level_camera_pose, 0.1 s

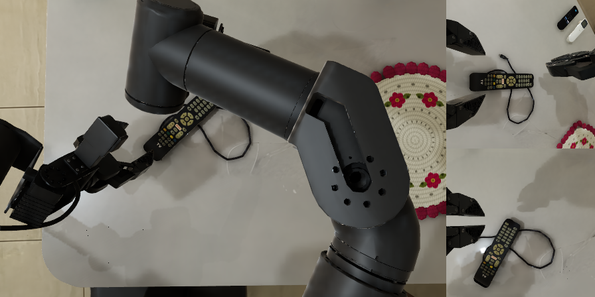R -35 756 179, 0 100 0, -29 0 -96, 16. L -143 756 47, 39 84 37, 69 -1 -72, 69. Camera 902, 4 100 4, 100 -4 0
R491689295500600500471500404016 L464689262539584537569499428069

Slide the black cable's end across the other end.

done
